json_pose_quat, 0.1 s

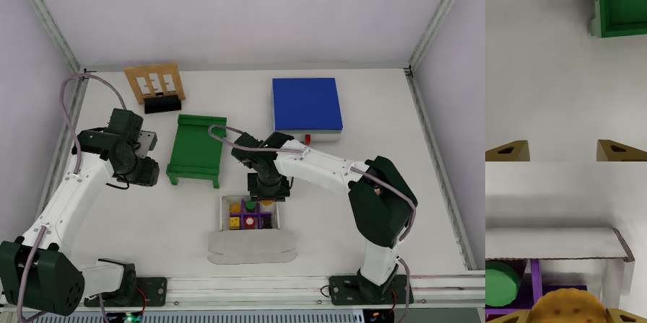R 224 -52 68, 1 0 -100, 1 -100 0, 31. L 249 257 154, 25 -5 -97, -18 -98 0, 30. Camera -168 6 954, 50 0 -87, -1 -100 -1
{"right": {"position": [0.224, -0.052, 0.068], "rotation": [0.002, -1.000, -0.006, -0.005], "gripper": 0.031}, "left": {"position": [0.249, 0.257, 0.154], "rotation": [0.011, 0.988, -0.088, 0.129], "gripper": 0.030}}

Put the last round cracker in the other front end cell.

{"right": {"position": [0.224, -0.051, 0.059], "rotation": [0.004, -1.000, -0.006, -0.006], "gripper": 0.028}, "left": {"rotation": [0.011, 0.988, -0.088, 0.130], "gripper": 0.031}}
